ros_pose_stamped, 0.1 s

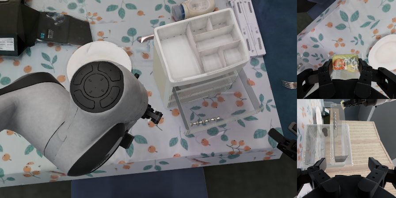R 267 -393 167, 67 73 14, -10 -10 99, 85. L 326 -44 202, 23 -14 -96, 53 85 0, 50. Camera 109 -60 858, 34 -1 -94, -4 -100 0
right_pose: {position: {x: 0.2672, y: -0.3929, z: 0.1666}, orientation: {x: 0.236, y: 0.612, z: 0.704, w: 0.272}}
right_gripper: {position: 0.0849}
left_pose: {position: {x: 0.3261, y: -0.0445, z: 0.2024}, orientation: {x: 0.271, y: 0.953, z: -0.035, w: 0.128}}
left_gripper: {position: 0.0500}

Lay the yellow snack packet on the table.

right_pose: {position: {x: 0.2671, y: -0.3930, z: 0.1666}, orientation: {x: 0.235, y: 0.612, z: 0.704, w: 0.272}}
left_pose: {position: {x: 0.3337, y: -0.0551, z: 0.1584}, orientation: {x: 0.281, y: 0.951, z: -0.036, w: 0.127}}
left_gripper: {position: 0.0499}
